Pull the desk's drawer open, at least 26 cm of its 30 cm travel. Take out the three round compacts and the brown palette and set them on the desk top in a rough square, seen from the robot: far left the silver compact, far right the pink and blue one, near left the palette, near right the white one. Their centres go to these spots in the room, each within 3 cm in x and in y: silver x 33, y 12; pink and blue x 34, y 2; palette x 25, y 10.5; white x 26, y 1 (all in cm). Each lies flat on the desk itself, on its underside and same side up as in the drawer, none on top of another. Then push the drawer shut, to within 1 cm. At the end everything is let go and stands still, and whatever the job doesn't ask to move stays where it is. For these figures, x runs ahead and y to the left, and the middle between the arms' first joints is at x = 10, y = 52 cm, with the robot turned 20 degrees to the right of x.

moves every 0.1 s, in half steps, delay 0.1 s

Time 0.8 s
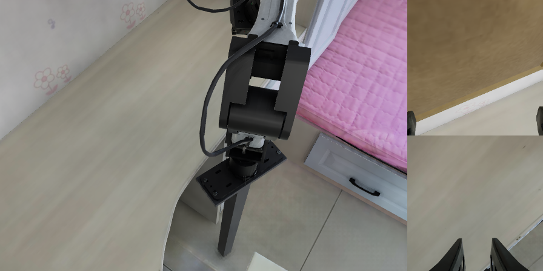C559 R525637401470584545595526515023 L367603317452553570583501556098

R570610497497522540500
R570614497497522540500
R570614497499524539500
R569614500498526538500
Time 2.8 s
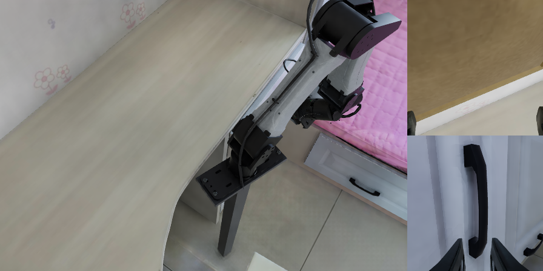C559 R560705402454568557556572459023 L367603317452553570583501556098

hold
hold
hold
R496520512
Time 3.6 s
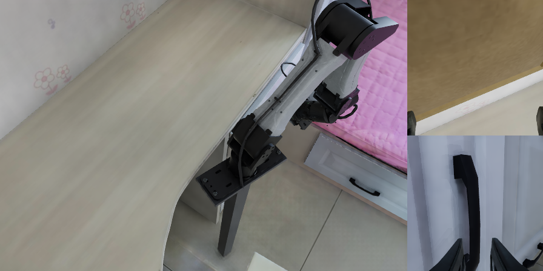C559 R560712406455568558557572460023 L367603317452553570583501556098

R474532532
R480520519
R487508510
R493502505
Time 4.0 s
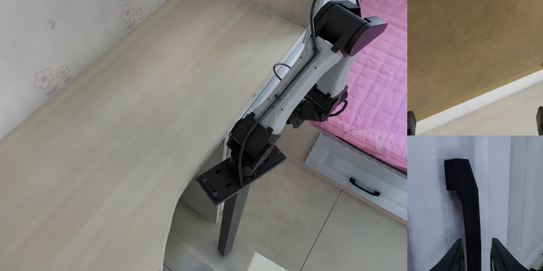C559 R557716410454568557556572459023 L367603317452553570583501556098

R495500504
R495500504
R495500504
R495500504
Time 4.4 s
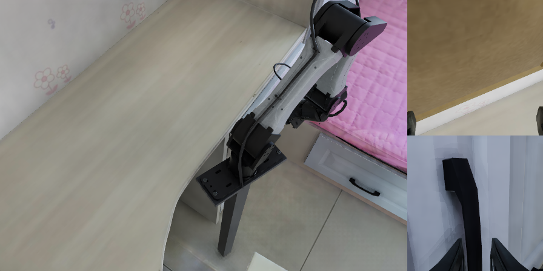C559 R556716410454568557555572458023 L367603317452553570583501556098

hold
hold
hold
hold
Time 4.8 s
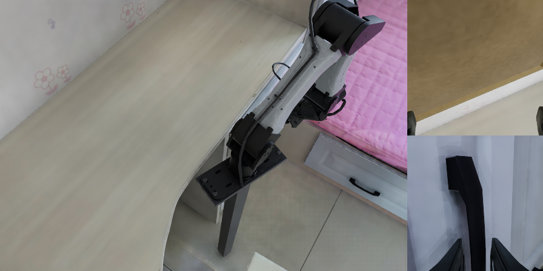C559 R556716410453568557555572459023 L367603317452553570583501556098

R503500501499500498476
R503502501499500498476
R501498502501500502487
R501498502501502502487
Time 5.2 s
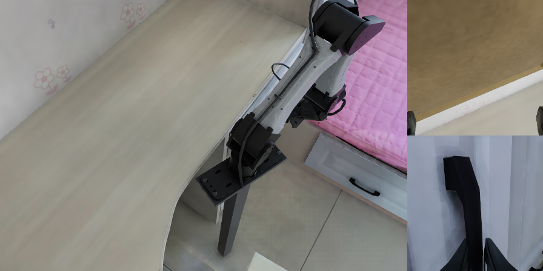C559 R556717410454569556557571459013 L367603317452553570583501556098

R501498502501502502487
hold
R521498487
R543498472
R578498449
R613498426
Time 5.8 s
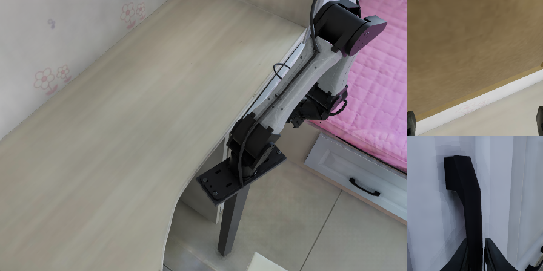C559 R559717408452569554557572460013 L367603317452553570583501556098

R633498412505506496490
R638498409505506496490
R635498408505506496490
R635500408505506496490
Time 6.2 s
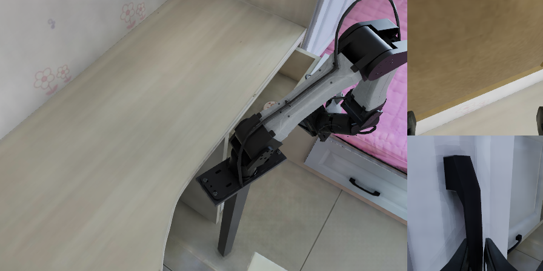C559 R579717394451569554557572460013 L367603317452553570583501556098

R635500408505506496490
R635500408505506496490
R631500412505506496490
R623500415505508496490
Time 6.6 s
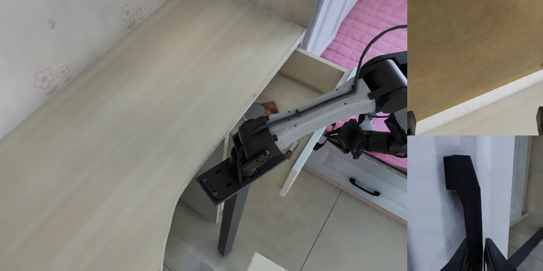C559 R600717380450568554556572460013 L367603317452553570583501556098

R601500431505508496490
R583502445505508496490
R564502457505508496490
R558502461505506496490
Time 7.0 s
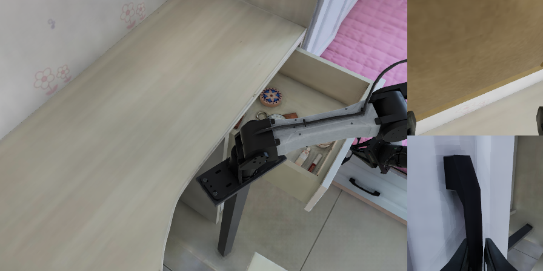C559 R613717370451569554557572460013 L367603317452553570583501556098

R539502473506506498490
R526502483505508496490
R514502492504506498490
R509502494504506500490
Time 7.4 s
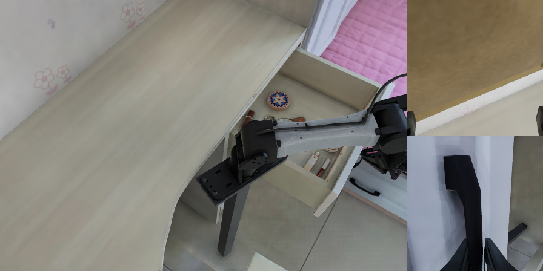C559 R617717368452569554557572460013 L367603317452553570583501556098

R510502494504506498490
R509502494504506498490
R509502494504506500490
R507500495504506500490
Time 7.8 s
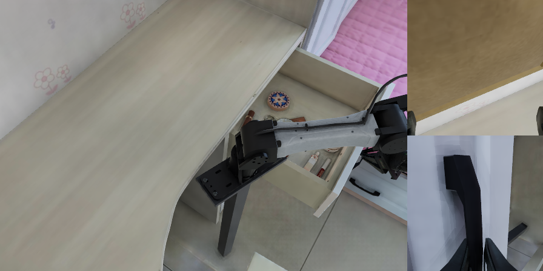C559 R617717367452569554557572460013 L367603317452553570583501556098

R507502497504506498490
R502500499504506500490
R500500500503504501490
R500500500503504501490
R500500500503504501517
R500500500503504501517
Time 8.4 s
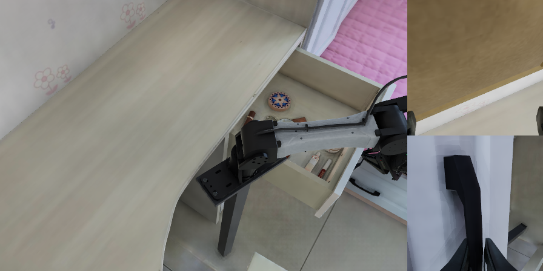C559 R618717367453569555557571460016 L367603317452553570583501556098

R499500498503504501514
R487500501
R484502504497494503500
R484504504497494503500
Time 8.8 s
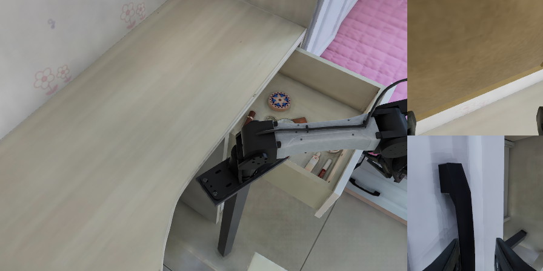C559 R620717366456568559556572459030 L367603317452553570583501556098

R498480486494494502500
R512454471494496500500
R524420473479518496500
R535396479466540490500
R529364486453560495500
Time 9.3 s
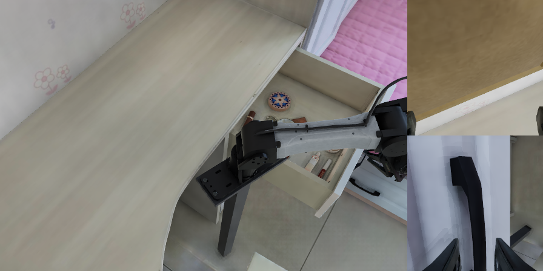C559 R619711365458570557552570451030 L367603317452553570583501556098

R530344494449572497500
R503358512447576502500
R471380529447580508500
R440414548447580513540
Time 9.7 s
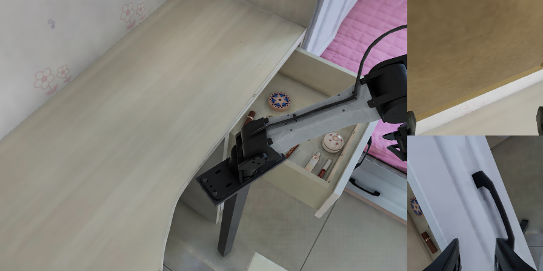C559 R621689367481585550532553422030 L367603317452553570583501556098

R427436553446584511540
R418458553444588510540
R416470549443590508529
R417480546443592504516
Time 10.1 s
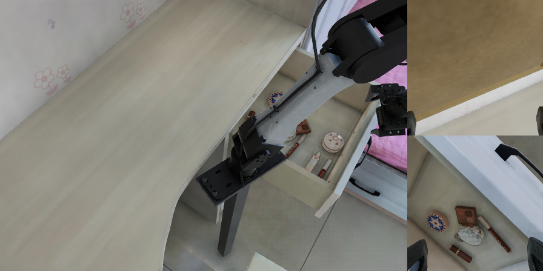C559 R606681380490594532499532405095 L367603317452553570583501556098

R423484544443594497500
R435484537445590492500
R446484531448584489500
R474484506462564487500
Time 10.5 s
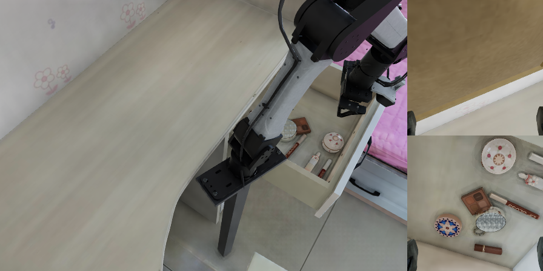C559 R590681391493599508464505407097 L367603317452553570583501556098

R504480494478544483500
R523480488489526483500
R523480488492514486500
R520480492495506487500
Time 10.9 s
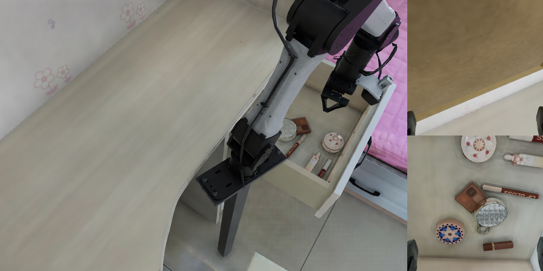C559 R588681392495600501450499414097 L367603317452553570583501556098

R519478492495504487500
R517480495495502489500
R514482498499500492500
R512486502
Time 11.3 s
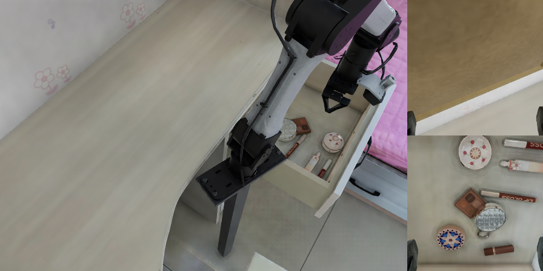C559 R590680390499600498448498415097 L367603317452553570583501556098

R506490504
R503494503
hold
hold
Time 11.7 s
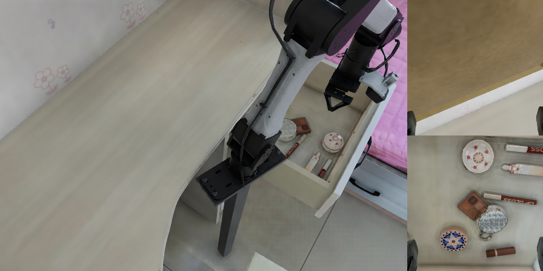C559 R591679391501600499448499415097 L367603317452553570583501556098

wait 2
R488516524504498505500
R476532548506496510500
R458560584509496518500
R440588613511496528500
R423608618512496534500
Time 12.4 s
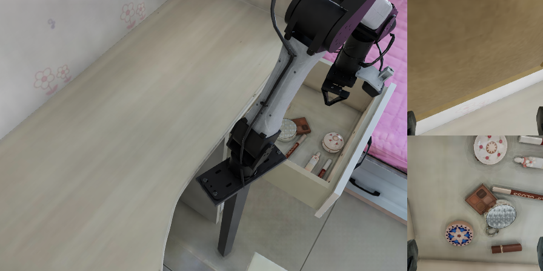C559 R588683401498600502452501412097 L367603317452553570583501556098

R417610616514498535500
R410618597514500535500
R405626580514502535500
R414626548506504530500
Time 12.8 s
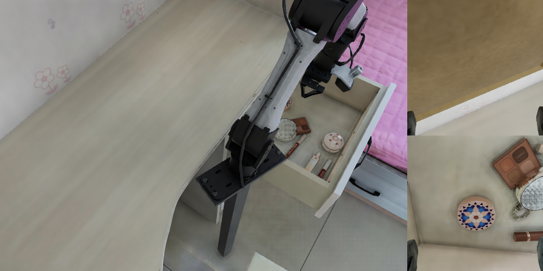C559 R577699419486599510456503410097 L367603317452553570583501556098

R427620523501504523500
R450584503499506518500
R462552492495506515500
R468534485494504513500
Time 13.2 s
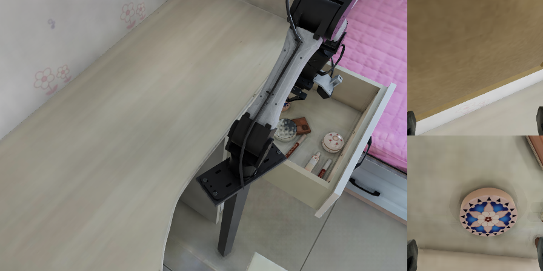C559 R572710424481597513455503411097 L367603317452553570583501556098

R472532485494504511500
R472532483494502511500
R472532485496502510500
R475528486496502510500
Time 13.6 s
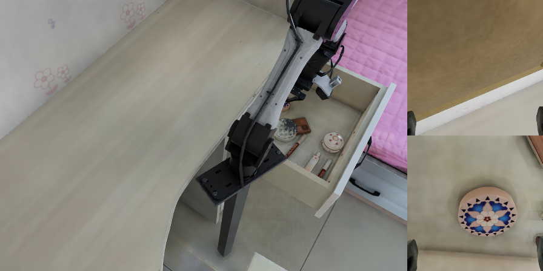C559 R571712424480597513454502411097 L367603317452553570583501556098

R480520487497500508500
R485512489496500506500
R493506492
R497504497
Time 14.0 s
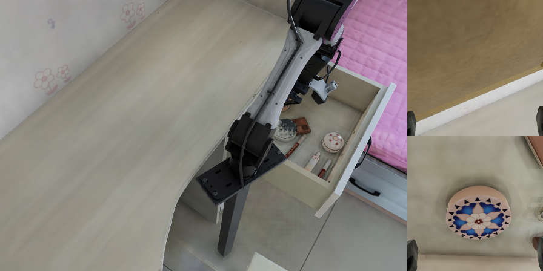C559 R569714422476596511454499411097 L367603317452553570583501556098

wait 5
R493516503
R484532509
R483548511499500498500
R484554509
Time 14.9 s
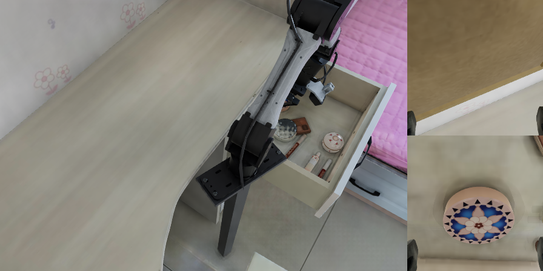C559 R566719423476596511455499411097 L367603317452553570583501556098

R489548505
R492540501
R499522503
R501508502
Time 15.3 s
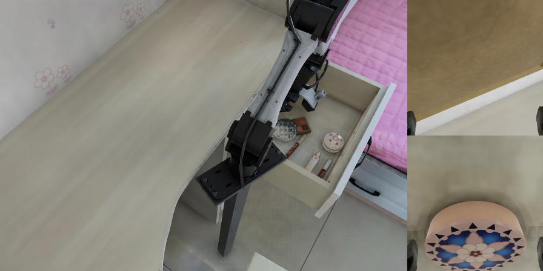C559 R564726424476596510455498411097 L367603317452553570583501556098

R503502503
R505500502
R505500502
R503500503
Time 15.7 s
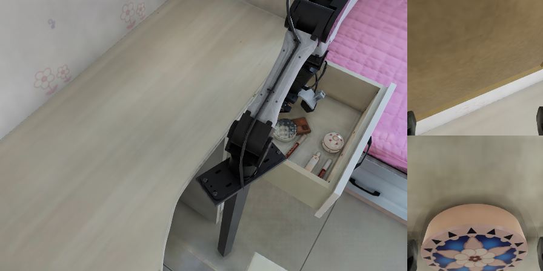C559 R564727424476596511454498411097 L367603317452553570583501556098

hold
hold
R503498501500500500460
R503498501500500500460
R501498502500500500460
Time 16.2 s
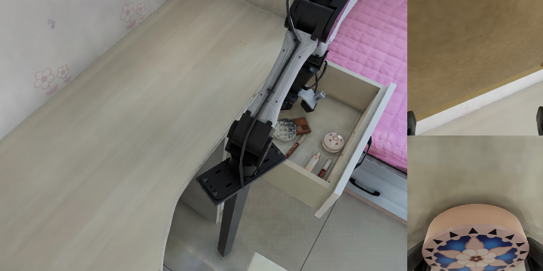C559 R564727424476596511454498411072 L367603317452553570583501556098

R503498501500500500460
R503498501500500500460
R503498501502500499460
hold
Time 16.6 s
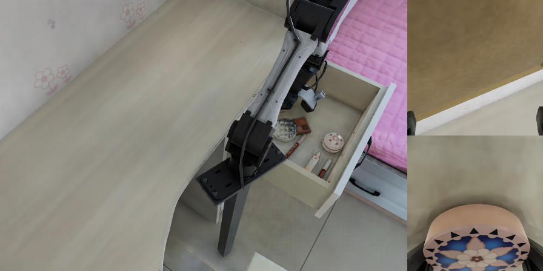C559 R564727424476596511454498411072 L367603317452553570583501556098

hold
R519460503504502498490
R535422505507504495490
R546376501509498494490
R558338500513492490490
R550330497512484493490
R535342495509478494490
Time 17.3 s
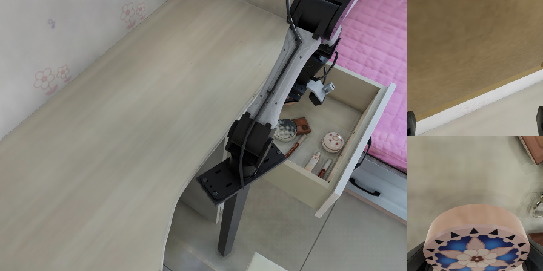C559 R568708420474596508455495411072 L367603317452553570583501556098

R525346503509476494490
R526340515511476491490
R508332525515478490490
R489330531516478487490
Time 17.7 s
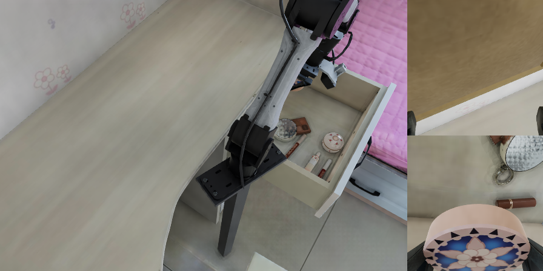C559 R567687418470595502465491407072 L367603317452553570583501556098

R443358534516478487490
R403388542515478490490
R372424537512480493490
R359450525505486496490
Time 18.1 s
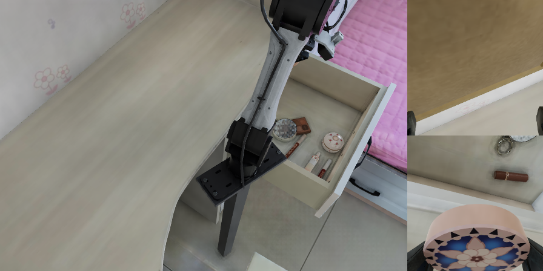C559 R553669424473596504478498402072 L367603317452553570583501556098

R353470516504490498490
R352480517504492498490
R354482518504494498490
R355482520504494500490
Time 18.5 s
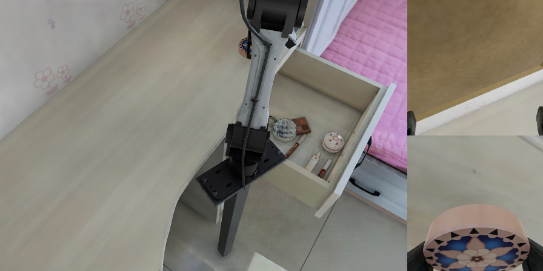C559 R527669427474597499490497401072 L367603317452553570583501556098

R355482520504494500490
R355482520504494500490
R357486526504496500490
R357490536505496502490
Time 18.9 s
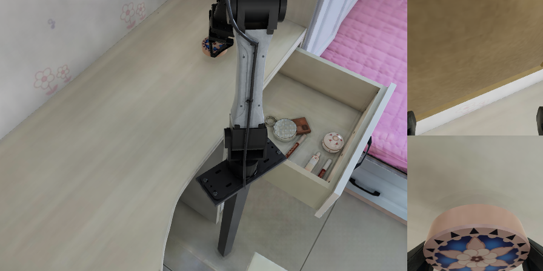C559 R501668428474597497499497400072 L367603317452553570583501556098

R380518534504496500490
R402540529503496501490
R445548520
R479546517503500501490
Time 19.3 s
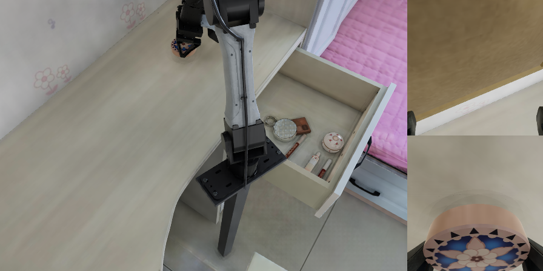C559 R483675431475597496505497400072 L367603317452553570583501556098

R494532513
R502532504
R504526494
R506518493
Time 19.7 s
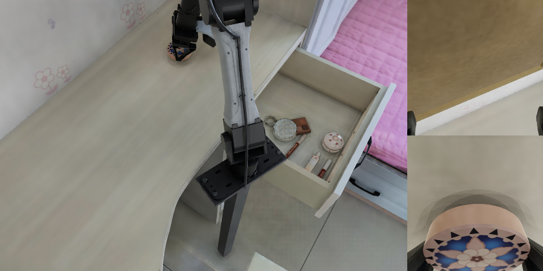C559 R482680434474596498505499400072 L367603317452553570583501556098

R504508494
R503504497
R503506497
R505504496
R503504497
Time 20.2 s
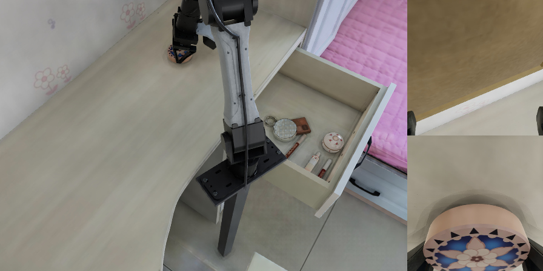C559 R482681433474597498505499400072 L367603317452553570583501556098

hold
hold
hold
R500500500500500500527
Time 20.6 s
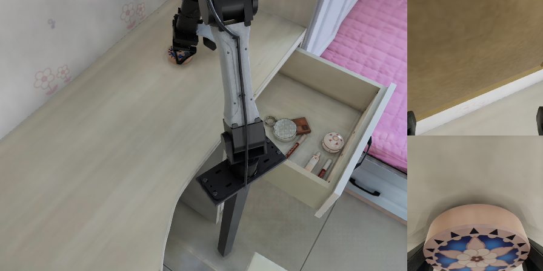C559 R482681433474597497505498400072 L367603317452553570583501556098

R500500500500500500527
R500500500500500500522
hold
hold
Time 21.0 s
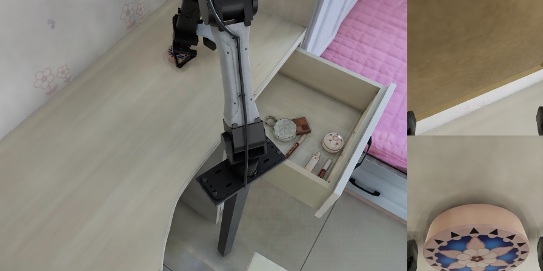C559 R482681433474597497505498400097 L367603317452553570583501556098

hold
R504456509507500501500
R507412517512502504500
R529386512514504498500
R547366515520506496500
R588398494520506490500
R621446468515504483500
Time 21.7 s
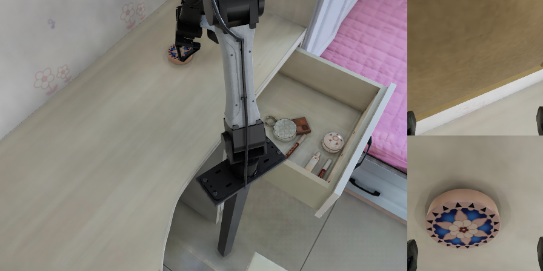C559 R488668431475597500501500400097 L367603317452553570583501556098

R641490438506500478500
R644514429501496476500
R642510434505494474500
R641500438509494475500
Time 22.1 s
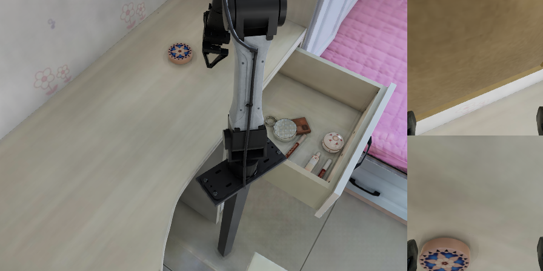C559 R511671418484599497497497400097 L367603317452553570583501556098

R645492441511494474500
R648492440511494474500
R648504440508492473500
R645514437507492474500
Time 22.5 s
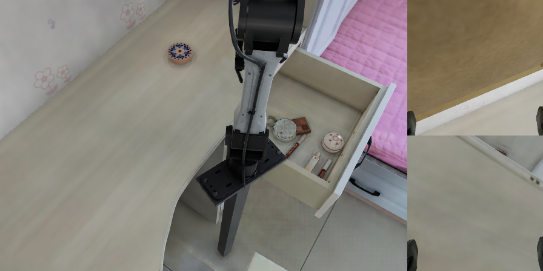C559 R534672408494600502492501400097 L367603317452553570583501556098

R634536437504490472500
R628554437504490472500
R599584445500490474500
R573606451498490475500
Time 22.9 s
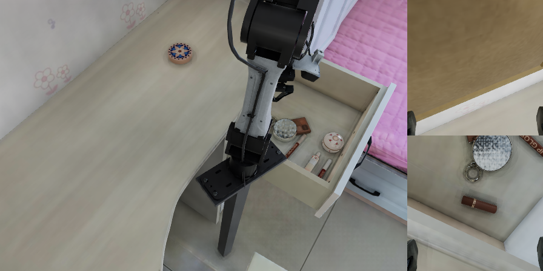C559 R554682399507599508491509401097 L367603317452553570583501556098

R547630457491492478500
R537642457488496481500
R530622466488498487500
R525600472488498492500
